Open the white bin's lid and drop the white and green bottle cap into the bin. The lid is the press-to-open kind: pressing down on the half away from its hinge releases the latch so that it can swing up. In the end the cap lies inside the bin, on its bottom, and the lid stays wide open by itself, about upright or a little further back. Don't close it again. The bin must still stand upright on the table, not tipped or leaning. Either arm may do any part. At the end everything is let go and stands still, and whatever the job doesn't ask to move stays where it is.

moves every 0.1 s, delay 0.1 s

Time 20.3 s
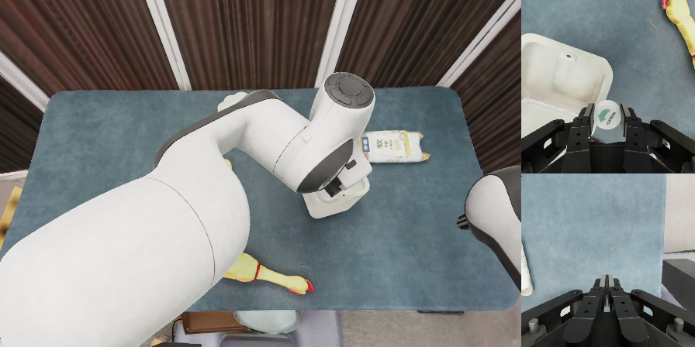C567 R603658288500600500495500400001e557551186 L532670318501600500418501443029e456564235

L524498506
L514502505500501501490
L510506505500502500490
L512509504
L511507503
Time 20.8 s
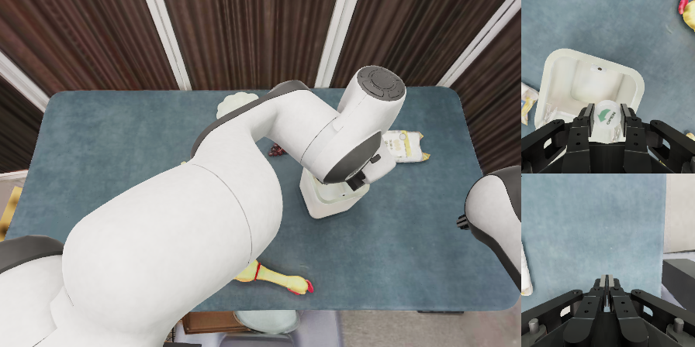C567 R603658288500600500495500400001e557551186 L542673320501600499416500446029e462569240

L507503503
L505502503501501501490
L505503502
L506503502
L506502502
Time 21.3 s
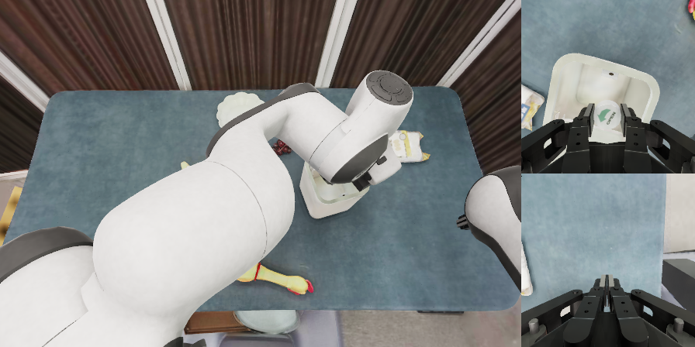C567 R603658288500600500495500400001e557551186 L546675321500600500415500447029e464572242

L504502503
L502501502
hold
L499498500
L499498500
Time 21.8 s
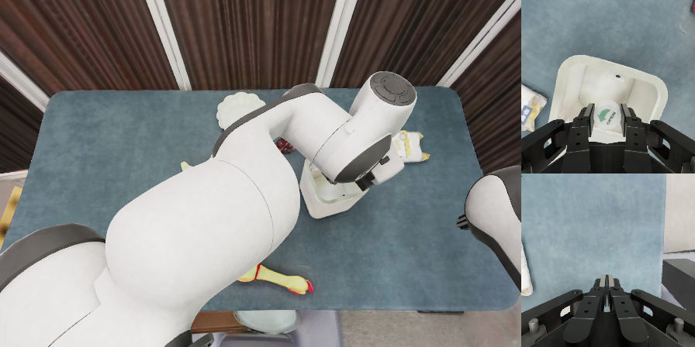C567 R603658288500600500495500400001e557551186 L547676321500600500415500447029e465573243

hold
hold
hold
L500500500500500500517
L500501500500500500517
L500500500500500500517
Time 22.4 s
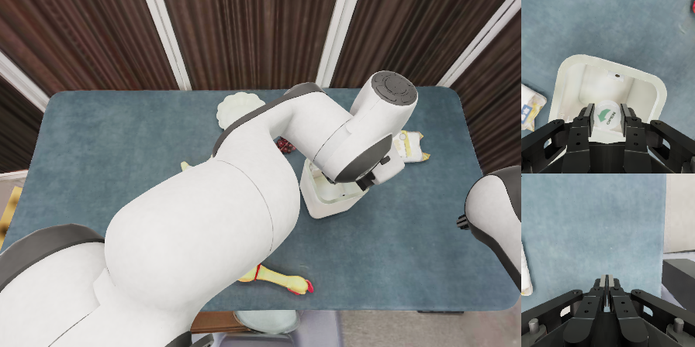C567 R603658288500600500495500400001e557551186 L547675321500600500415500447035e465573243

L500499500500500500512
L501489498
L501478496
L502460493500500500516
L502451491500500500516
